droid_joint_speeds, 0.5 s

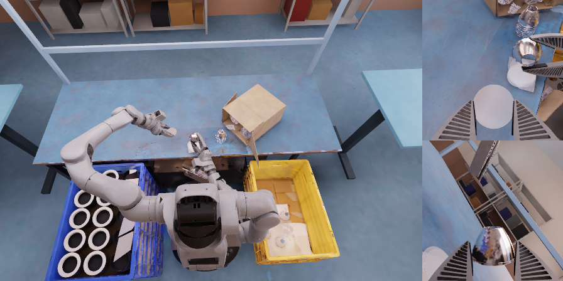R joints -88 1 -18 -83 -68 15 -22, 538 37 99, 93 37 5, 16 -51 84, 69. L joints -20 66 104 -99 -54 36 -38, 566 192 150, 22 -45 -86, -90 -44 0, 58. Camera -176 -38 1318, 50 -2 -87, -4 -100 0

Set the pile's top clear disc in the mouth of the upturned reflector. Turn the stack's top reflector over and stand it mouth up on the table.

[0.07, 0.08, -0.32, 0.09, -0.67, -0.52, -0.04, 0.46, -0.04, 0.18, 0.01, -0.03, 0.09, -0.04, -0.13, 0.55]
